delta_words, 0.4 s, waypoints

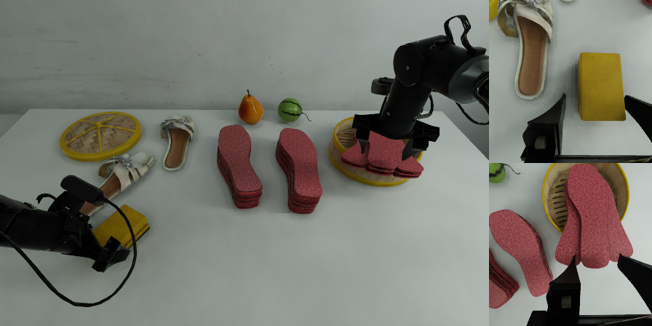R 293 377 461, 15 96 24, 93 -6 -36, 72. L -263 485 310, 26 87 41, 86 -1 -51, 100. Camera 512, 1 67 74, 100 -1 0

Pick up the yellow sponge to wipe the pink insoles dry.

R right 6 down 11 away 6 tipnear 2 close 1 L right 0 tipaway 0 close 11
